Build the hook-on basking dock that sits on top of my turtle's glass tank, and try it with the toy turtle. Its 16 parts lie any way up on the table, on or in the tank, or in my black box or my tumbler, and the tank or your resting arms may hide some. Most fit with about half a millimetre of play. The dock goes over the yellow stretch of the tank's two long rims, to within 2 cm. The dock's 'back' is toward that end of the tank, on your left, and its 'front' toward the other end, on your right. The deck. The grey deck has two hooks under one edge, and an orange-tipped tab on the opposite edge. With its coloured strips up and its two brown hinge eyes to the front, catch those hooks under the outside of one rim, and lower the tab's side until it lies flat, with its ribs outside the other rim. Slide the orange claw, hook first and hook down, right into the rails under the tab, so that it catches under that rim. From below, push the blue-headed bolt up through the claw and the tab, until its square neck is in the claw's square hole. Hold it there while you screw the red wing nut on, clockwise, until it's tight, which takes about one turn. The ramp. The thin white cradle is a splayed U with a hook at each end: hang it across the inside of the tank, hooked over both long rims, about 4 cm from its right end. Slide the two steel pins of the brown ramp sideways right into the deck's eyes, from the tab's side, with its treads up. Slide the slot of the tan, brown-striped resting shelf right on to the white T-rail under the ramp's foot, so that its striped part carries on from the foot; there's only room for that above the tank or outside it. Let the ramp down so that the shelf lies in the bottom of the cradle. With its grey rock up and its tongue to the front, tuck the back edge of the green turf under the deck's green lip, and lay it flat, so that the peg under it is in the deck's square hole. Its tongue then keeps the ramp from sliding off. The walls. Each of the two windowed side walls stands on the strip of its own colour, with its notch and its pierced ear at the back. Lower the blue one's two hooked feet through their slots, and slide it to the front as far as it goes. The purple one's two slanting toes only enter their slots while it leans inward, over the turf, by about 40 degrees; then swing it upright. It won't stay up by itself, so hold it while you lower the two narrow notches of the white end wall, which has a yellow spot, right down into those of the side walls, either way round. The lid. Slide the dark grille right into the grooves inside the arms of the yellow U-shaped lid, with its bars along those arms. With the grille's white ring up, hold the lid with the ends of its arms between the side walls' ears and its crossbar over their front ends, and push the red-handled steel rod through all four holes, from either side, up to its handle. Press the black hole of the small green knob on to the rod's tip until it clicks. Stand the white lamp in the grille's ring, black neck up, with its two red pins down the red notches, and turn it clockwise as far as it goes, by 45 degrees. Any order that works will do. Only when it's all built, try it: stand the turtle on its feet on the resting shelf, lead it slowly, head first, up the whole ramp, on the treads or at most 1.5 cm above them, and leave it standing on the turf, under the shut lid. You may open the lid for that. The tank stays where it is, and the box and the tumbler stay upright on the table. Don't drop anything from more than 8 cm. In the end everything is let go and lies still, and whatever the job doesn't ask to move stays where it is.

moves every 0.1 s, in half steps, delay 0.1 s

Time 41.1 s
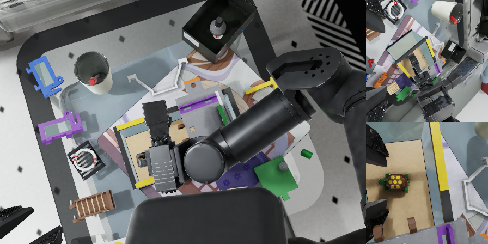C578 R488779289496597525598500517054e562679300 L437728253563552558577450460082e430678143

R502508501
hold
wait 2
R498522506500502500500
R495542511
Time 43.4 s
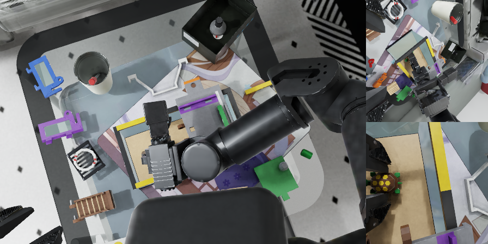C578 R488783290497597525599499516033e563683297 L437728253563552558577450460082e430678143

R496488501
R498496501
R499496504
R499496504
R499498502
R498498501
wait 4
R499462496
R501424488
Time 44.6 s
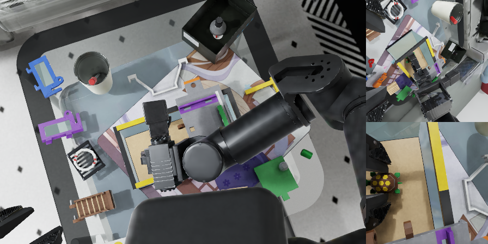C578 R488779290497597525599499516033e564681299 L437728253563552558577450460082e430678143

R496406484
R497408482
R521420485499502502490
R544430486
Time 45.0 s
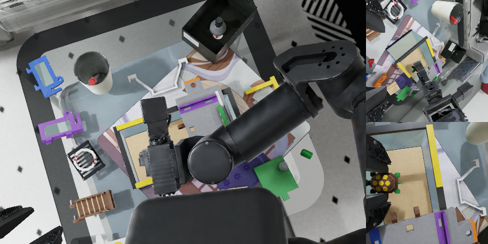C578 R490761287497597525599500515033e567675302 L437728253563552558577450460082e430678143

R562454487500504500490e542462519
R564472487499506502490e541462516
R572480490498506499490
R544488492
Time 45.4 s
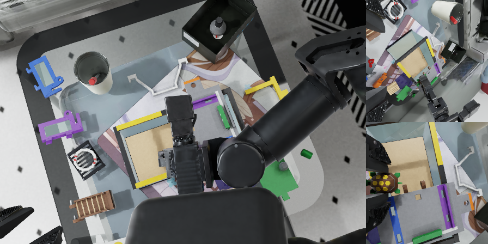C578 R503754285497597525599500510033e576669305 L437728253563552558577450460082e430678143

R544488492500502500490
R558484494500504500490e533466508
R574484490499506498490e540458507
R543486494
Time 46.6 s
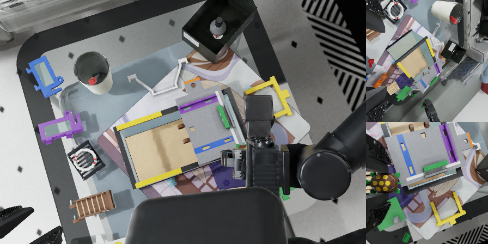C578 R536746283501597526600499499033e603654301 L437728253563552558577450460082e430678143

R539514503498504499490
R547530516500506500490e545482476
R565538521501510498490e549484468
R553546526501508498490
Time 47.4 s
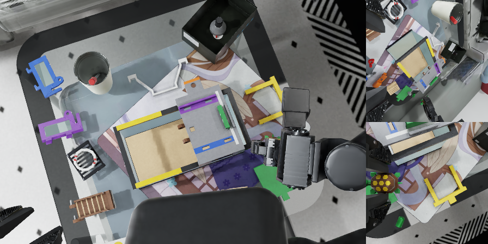C578 R552760290503597525600499490033e616651293 L437728253563552558577450460082e430678143

R531550522501506498490
R540560528499508498490e513516485
R525536520e513512485
R525538520501504498490
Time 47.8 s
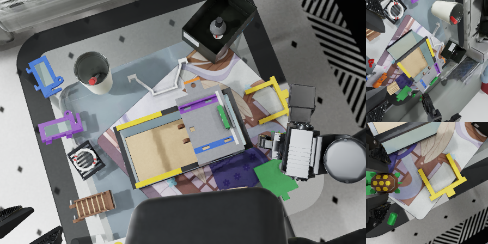C578 R558769295505597525599499487034e617653292 L437728253563552558577450460082e430678143

R529550523500506500490
R540560528499508498490
R526538518
R518534516
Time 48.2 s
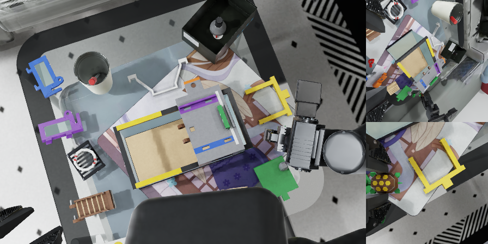C578 R563778300506597525598498483034e617656291 L437728253563552558577450460082e430678143

R518540511500502500490
R521542512e497522495
R516532509501504498490
R511528505
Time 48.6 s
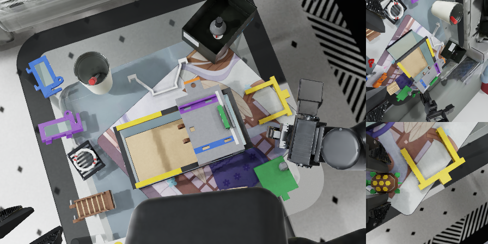C578 R565785302506597525598498481033e615659291 L437728253563552558577450460082e430678143

R504524501
R504520499
R502518499
R504516499
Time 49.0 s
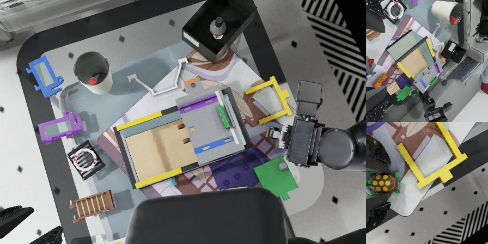C578 R565789302507597525598498481034e614661292 L437728253563552558577450460082e430678143

R502516499
R504516501
R502514499
R504508499
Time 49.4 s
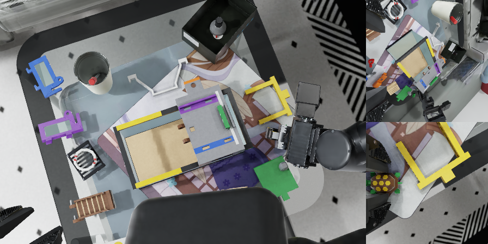C578 R566792302507596525598498481034e612663292 L437728253563552558577450460082e430678143

R502504499
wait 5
R500500500500500500515
R500500500500500500515
R500500500500500500514
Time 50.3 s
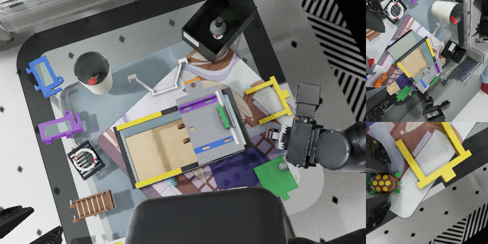C578 R566792302507597525598498481042e612663292 L437728253563552558577450460082e430678143

R500500500500500500507
hold
hold
hold
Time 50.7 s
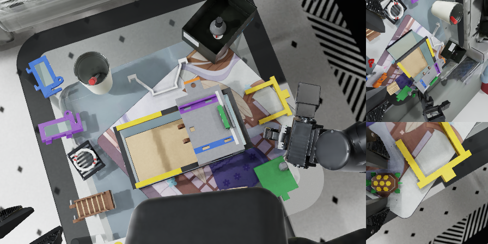C578 R566792302507597525598498481048e613663292 L437728253563552558577450460082e430678143

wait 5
R499490498
R497478495
R495454488
R494436484
R478418491491490502483
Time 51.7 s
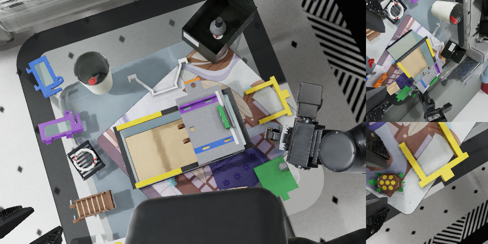C578 R566784300508596525598497481048e616658291 L437728253563552558577450460082e430678143

R464406502484480499483
R455398518485478500486e535446481
R453398519487478500494e529458479
R448400520487478502500
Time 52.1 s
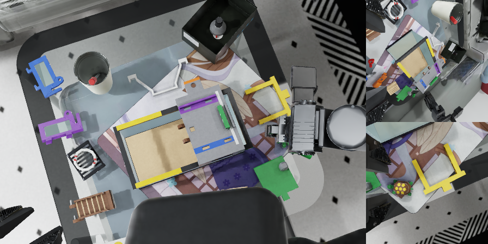C578 R559766300507599513600494496032e621648289 L437728253563552558577450460082e430678143

R441402522487476502500
R436430525489478501500
R433456528489480501500
R441470524489482501500
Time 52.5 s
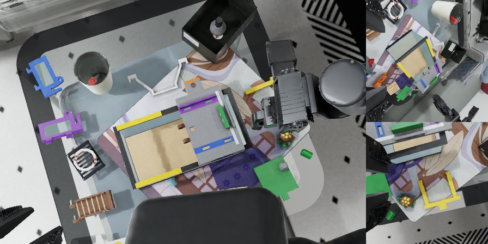C578 R547751302505600502599495512031e617642294 L437728253563552558577450460082e430678143

R440482528493484502500
R434492525491484502500
R439496522492486500500e441510537
R463498520498492499500e468514518
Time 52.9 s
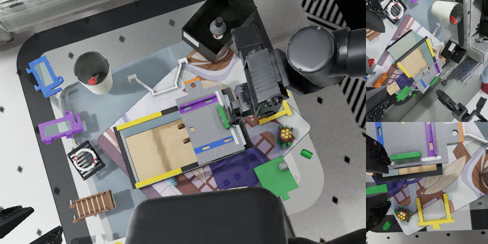C578 R534749306504600496597497524031e605641302 L437728253563552558577450460082e430678143

R472502511496494501500
R471502508494494500500
R469500512496494501500
R477500508496494501500
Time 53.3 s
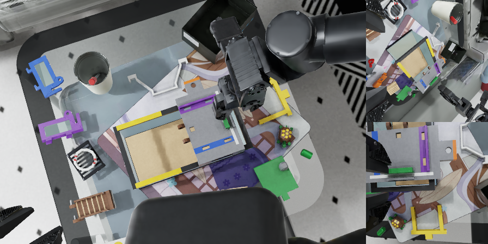C578 R528749308504600492596499529031e598642306 L437728253563552558577450460082e430678143

R481500507
R486500506498498499500
R486500504498496499500
R486500504e491516502
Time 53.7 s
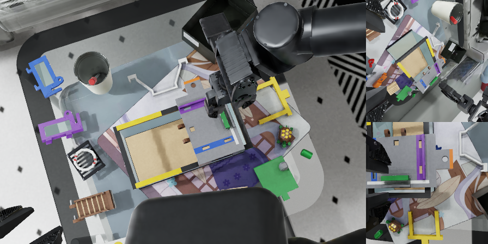C578 R524749309504599491595499532031e594643307 L437728253563552558577450460082e430678143

R486500504498498501500e491518502
R489502501
R493500502
hold
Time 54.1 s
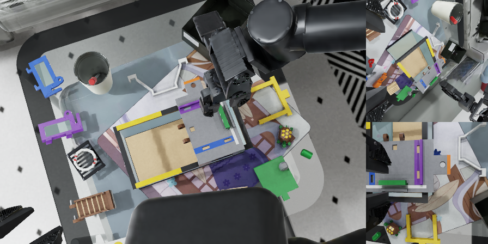C578 R522749309503599490595500532031e592645308 L437728253563552558577450460082e430678143

hold
hold
R502524499498498499500
R504546495
R506544493
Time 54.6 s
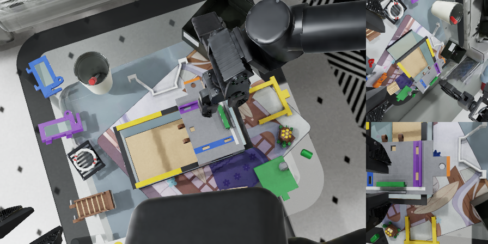C578 R522753309503599489594501533031e591646308 L437728253563552558577450460082e430678143

R506530495
R502524501
R502526499e499524498
R502516499e501518496
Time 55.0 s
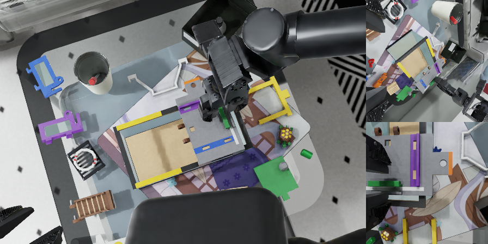C578 R522758309504599489594500533031e590649308 L437728253563552558577450460082e430678143

R502504499
R501500502502500499469
R503500503501500498469
R502500501500498500478
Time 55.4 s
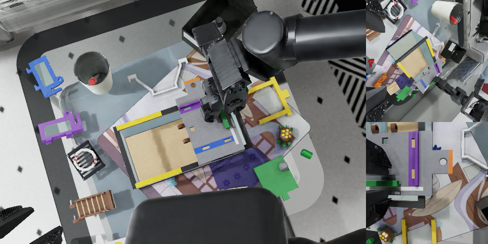C578 R522759308504599489594500533010e590651308 L437728253563552558577450460082e430678143

R500500500500498500491
R500500500500500500490
R500500500500500500490
R500482500
R500464500
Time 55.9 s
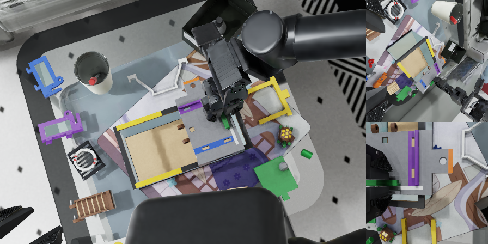C578 R523758308504599489594500533011e590650308 L437728253563552558577450460082e430678143

R499454502
R498454501
R498472501
R498488501e507504496
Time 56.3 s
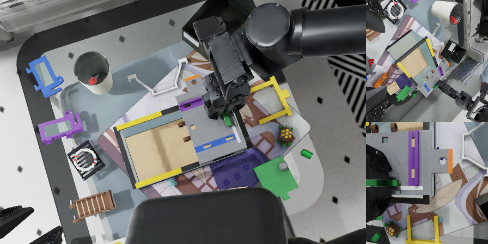C578 R522751309504599489594500533011e592648307 L437728253563552558577450460082e430678143

R501496498e507508496
hold
hold
hold
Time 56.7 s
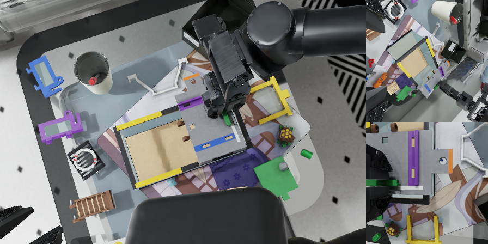C578 R522750308504599489594500533011e592648307 L437728253563552558577450460082e430678143

hold
R490500497499484502490
R481500492499468504490
R474498495501462504490
R476498497501462504490
R474498495499462504490
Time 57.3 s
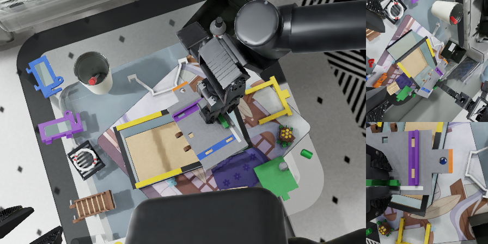C578 R518751306504599489582503557011e586648309 L437728253563552558577450460082e430678143

R476498497499464504490
R474498497501464504490e465508504
R474498497501464504490e465510504
R472498490496464505490
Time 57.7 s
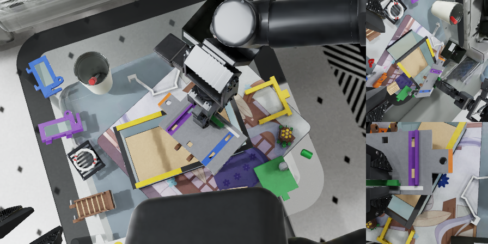C578 R513750304504599490563505578011e578648311 L437728253563552558577450460082e430678143

R475498493498462506490
R476498495499462504490
R474498490499464504490
R474498490499464504490
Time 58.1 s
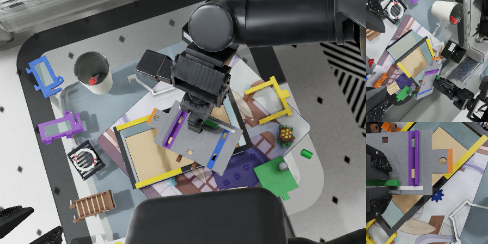C578 R509750303504599491538507592011e570649311 L437728253563552558577450460082e430678143

R476500489499464504490
R474498488498464506490
R473498486496462505490
R473498484497462503490
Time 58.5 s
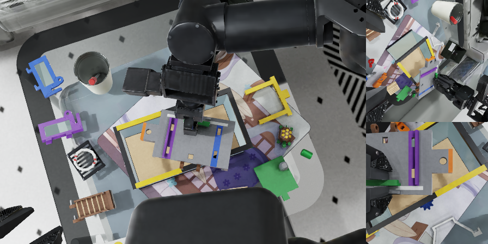C578 R504751302503600491512509599011e563650311 L437728253563552558577450460082e430678143

R472498483499462504490e466478501
R473498484499462504490e470466502
R478496489499460504490
R481498488499460504490
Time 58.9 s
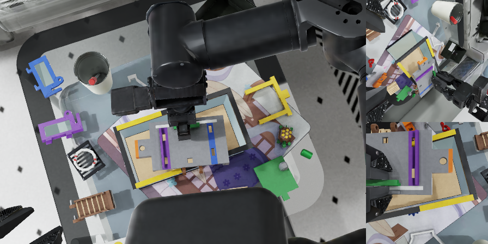C578 R498751299503600491483510598011e557647311 L437728253563552558577450460082e430678143

R479498486499462504490
R477498485499462504490
R480498490499460502490
R481498488499460502490
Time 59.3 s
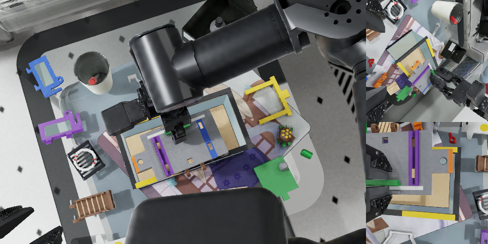C578 R493750297502600490456510589011e553642311 L437728253563552558577450460082e430678143

R482500491501462502490
R482500491501462504490
R482500491499462504490
R482500491499462502490e492496498
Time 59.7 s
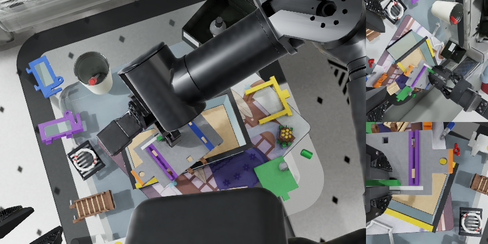C578 R489750295501600491433508574011e549637310 L437728253563552558577450460082e430678143

R482500491499462502490e494502498
R480500484497462503490
R481500486499462502490
R479500492501462502490
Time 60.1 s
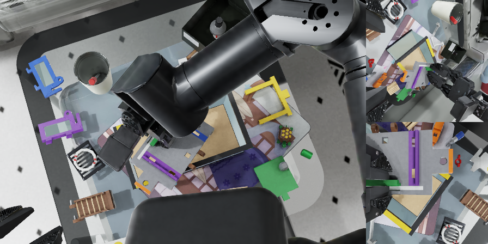C578 R484750292502600491414506551011e547636310 L437728253563552558577450460082e430678143

R479500494499462502490e498512499
R480500498499462502490e504520501
R478502489497464503490
R478502489499464504490
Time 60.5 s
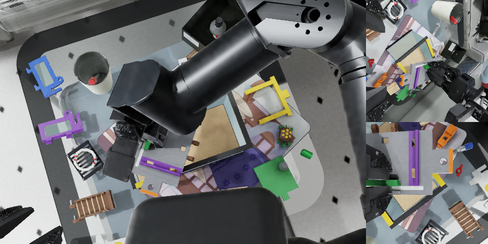C578 R479750290502600491403504525011e546637309 L437728253563552558577450460082e430678143

R479500494501464504490
R480500498501464502490e500524500
R480500498499464502490e504534501
R486502492498480501490
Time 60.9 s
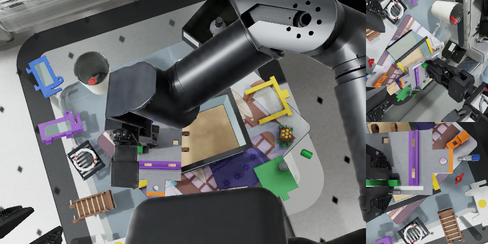C578 R475750289502600492400501497011e544639309 L437728253563552558577450460082e430678143

R488500497499484502490
R487500496499478502490e502522499
R487502500499476502490e504530499
R490502497498488501490
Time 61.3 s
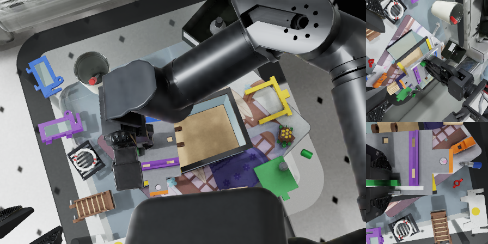C578 R472750288501600491402500482011e544642308 L437728253563552558577450460082e430678143

R492504500499484502490
R490508499501472502490
R494510498501476502490e501530496
R499506504500490500490e510530501
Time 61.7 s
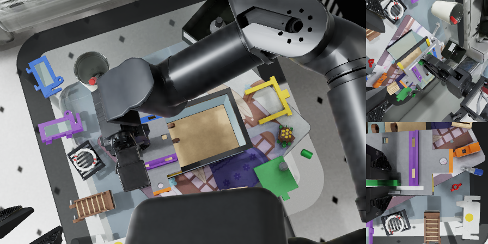C578 R471751288501600493406499467011e543645308 L437728253563552558577450460082e430678143

hold
hold
hold
hold
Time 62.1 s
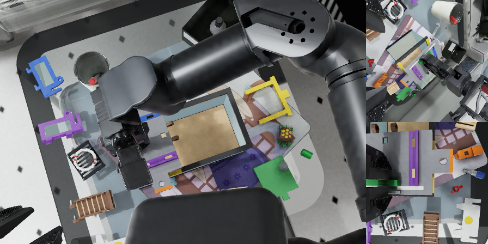C578 R471752288501600491406498467011e544648308 L437728253563552558577450460082e430678143

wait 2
R499510498
R499522498
R501530498502502501490
R502530501e510542495
R503522497e512544495
